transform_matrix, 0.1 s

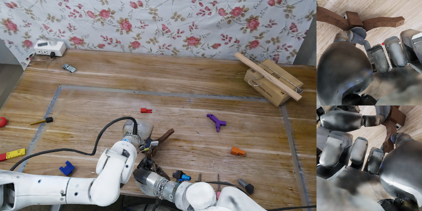R 384 17 62, 70 5 -71, 8 -100 0, 15, tips 33 -146 241, 32 -170 241, 29 -143 144, 51 -138 138, 63 -148 117. L 469 29 75, 9 -2 -100, 99 11 9, 32, tips -44 149 230, -43 192 230, -14 157 133, 6 159 130, 23 168 117. Camera 36 -36 891, 60 4 -80, 6 -100 0
right matrix: 0.707 0.078 0.703 0.384 0.059 -0.997 0.052 0.017 0.704 0.004 -0.710 0.062; gripper: 0.015; thumb: 0.033 -0.146 0.241; index: 0.032 -0.170 0.241; middle: 0.029 -0.143 0.144; ring: 0.051 -0.138 0.138; little: 0.063 -0.148 0.117
left matrix: -0.104 0.991 0.089 0.469 0.994 0.106 -0.019 0.029 -0.028 0.086 -0.996 0.075; gripper: 0.032; thumb: -0.044 0.149 0.230; index: -0.043 0.192 0.230; middle: -0.014 0.157 0.133; ring: 0.006 0.159 0.130; little: 0.023 0.168 0.117

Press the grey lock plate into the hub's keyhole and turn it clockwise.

right matrix: 0.708 0.078 0.702 0.384 0.059 -0.997 0.051 0.017 0.704 0.006 -0.710 0.062; gripper: 0.014
left matrix: -0.104 0.991 0.088 0.469 0.994 0.107 -0.019 0.029 -0.028 0.086 -0.996 0.075; gripper: 0.000
